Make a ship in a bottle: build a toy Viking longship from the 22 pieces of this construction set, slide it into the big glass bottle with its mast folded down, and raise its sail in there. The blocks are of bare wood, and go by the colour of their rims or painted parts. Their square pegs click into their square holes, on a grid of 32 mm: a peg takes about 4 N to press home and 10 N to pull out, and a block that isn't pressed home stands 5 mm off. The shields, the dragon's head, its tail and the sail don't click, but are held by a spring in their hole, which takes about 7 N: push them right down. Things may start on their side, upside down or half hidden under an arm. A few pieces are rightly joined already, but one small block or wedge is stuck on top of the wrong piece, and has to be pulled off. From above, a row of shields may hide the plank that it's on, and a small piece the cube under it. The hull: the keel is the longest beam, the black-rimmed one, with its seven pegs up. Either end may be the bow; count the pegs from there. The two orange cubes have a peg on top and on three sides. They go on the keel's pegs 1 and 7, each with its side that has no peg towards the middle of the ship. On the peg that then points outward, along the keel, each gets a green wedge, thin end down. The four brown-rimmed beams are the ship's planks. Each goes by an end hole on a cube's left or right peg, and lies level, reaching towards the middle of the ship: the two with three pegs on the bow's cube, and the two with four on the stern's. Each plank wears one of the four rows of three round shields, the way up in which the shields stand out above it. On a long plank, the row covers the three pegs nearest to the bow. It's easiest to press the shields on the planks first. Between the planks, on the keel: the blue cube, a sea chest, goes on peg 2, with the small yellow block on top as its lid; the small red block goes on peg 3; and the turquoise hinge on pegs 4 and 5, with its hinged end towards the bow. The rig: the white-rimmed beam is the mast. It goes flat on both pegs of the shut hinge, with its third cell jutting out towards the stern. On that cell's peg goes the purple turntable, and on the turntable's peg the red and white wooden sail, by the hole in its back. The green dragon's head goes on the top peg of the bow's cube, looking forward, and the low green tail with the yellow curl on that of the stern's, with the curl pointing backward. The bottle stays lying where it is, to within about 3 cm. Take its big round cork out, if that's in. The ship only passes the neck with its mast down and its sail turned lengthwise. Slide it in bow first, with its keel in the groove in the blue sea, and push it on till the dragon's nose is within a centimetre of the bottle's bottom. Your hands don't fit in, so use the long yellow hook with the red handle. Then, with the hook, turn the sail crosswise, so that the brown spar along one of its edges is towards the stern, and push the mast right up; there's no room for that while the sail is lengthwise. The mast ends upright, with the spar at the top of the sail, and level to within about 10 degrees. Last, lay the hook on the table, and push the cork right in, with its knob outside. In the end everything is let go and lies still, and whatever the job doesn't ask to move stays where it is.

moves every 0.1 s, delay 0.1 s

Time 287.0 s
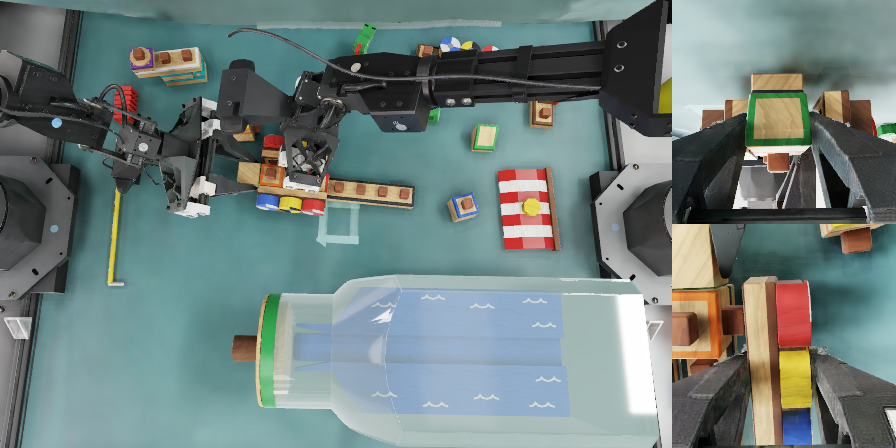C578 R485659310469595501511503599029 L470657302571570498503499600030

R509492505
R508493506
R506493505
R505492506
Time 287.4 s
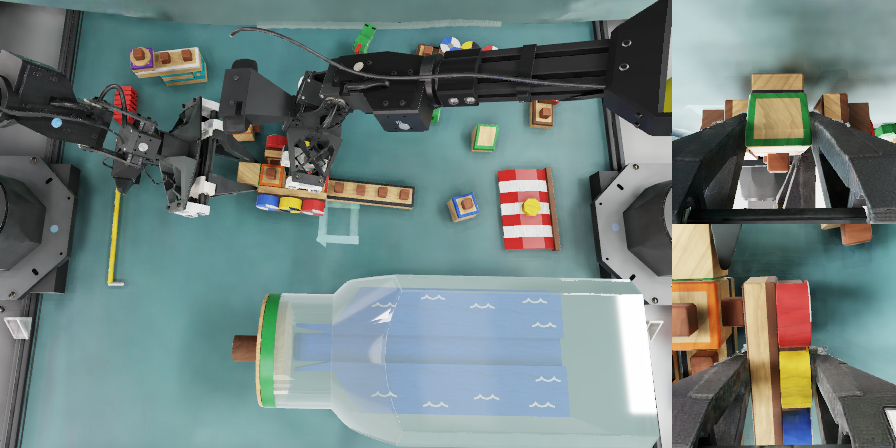C578 R486658310470595501511503599029 L470657302571570498504499600030

R505493505
R505493506
R505493506
R505493506
R505493508
R506493511
R506493511
R506493510
R504491509501502501490
R504490507501503502490
R503492507501503502490
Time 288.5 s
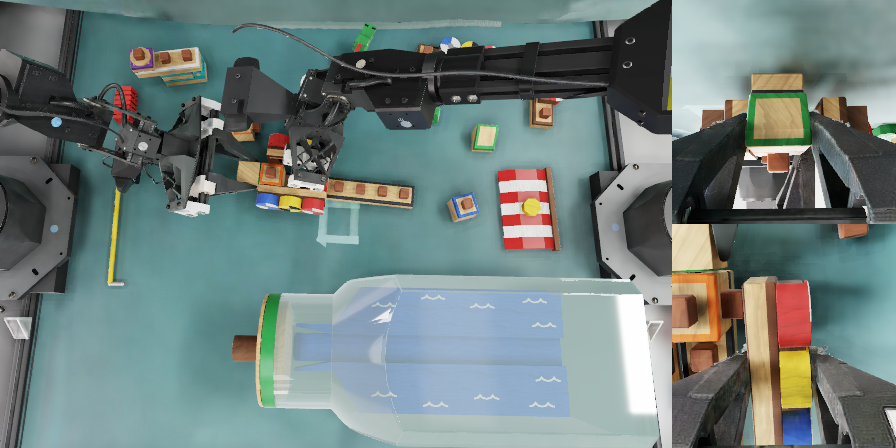C578 R487658310470595501512503599028 L470657303571570499503499600030

R502493507
R501494507
R501494506 L500500498
R501496506
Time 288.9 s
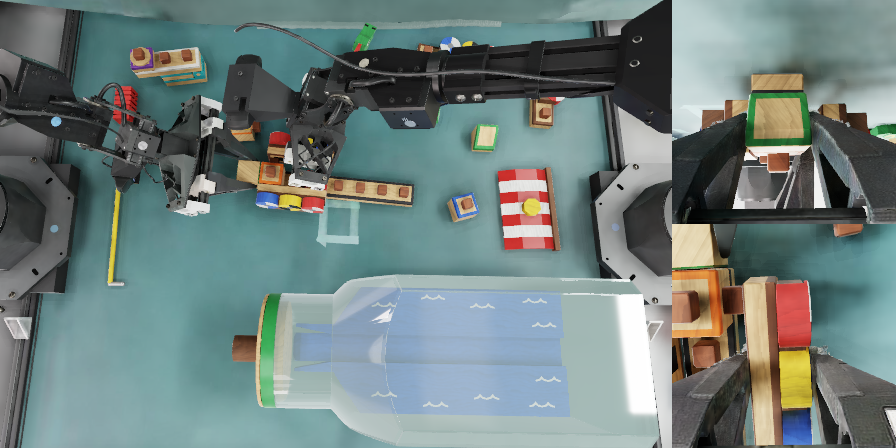C578 R487657311469595501512503599029 L470657303571570499503499600030

R501497505 L500500498
R501498504
R500498504 L500501498
R501499504 L500501498
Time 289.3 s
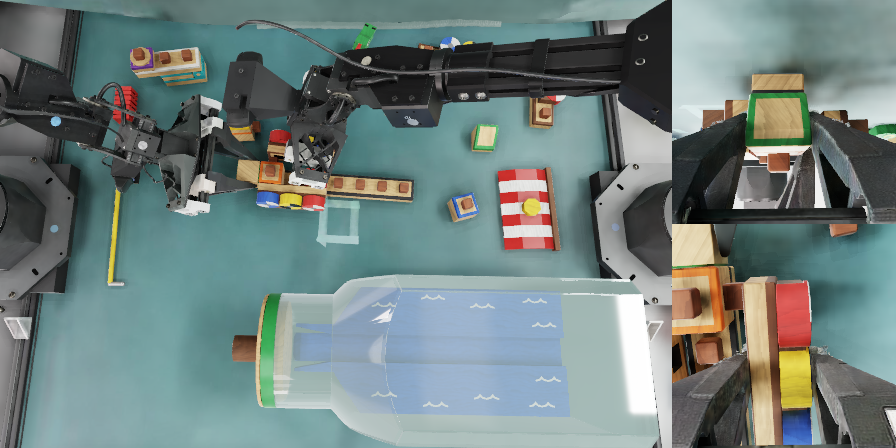C578 R487656311469595502513502599029 L470657303571570499502499600030

R501500504
R500500503 L500501498
R501501503
R500500503 L500501498
R500501502
R500501502
R500501502
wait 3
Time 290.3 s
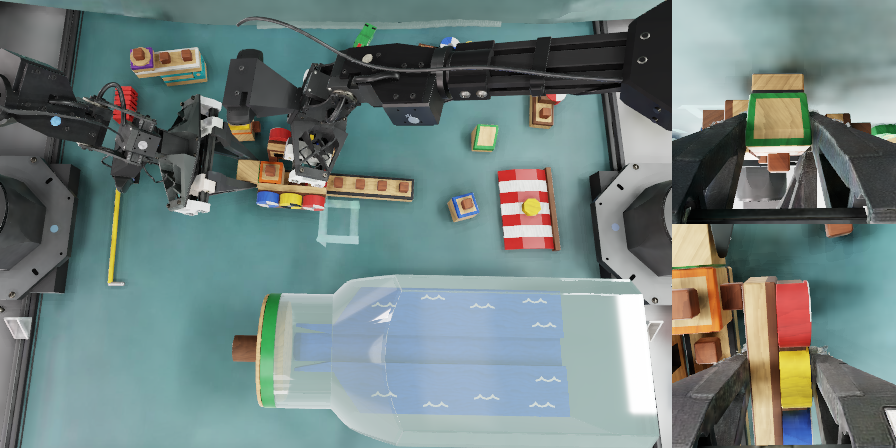C578 R487656311468595502513502599029 L470657303571570499502499600031

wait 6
R495504500500500499490
R491508501500500497490
R493510500
R497509499
R499507498
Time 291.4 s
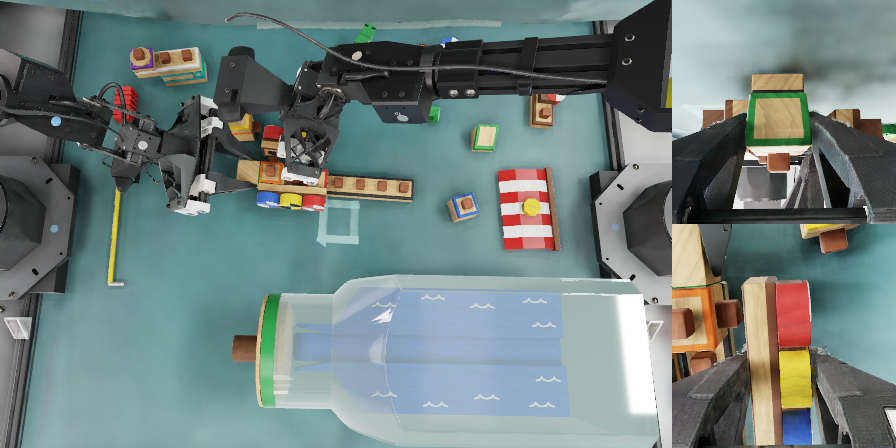C578 R485656312469595502513502599029 L470657303571570499502499600031

R500506498
R501507499
R500506498
R500505498
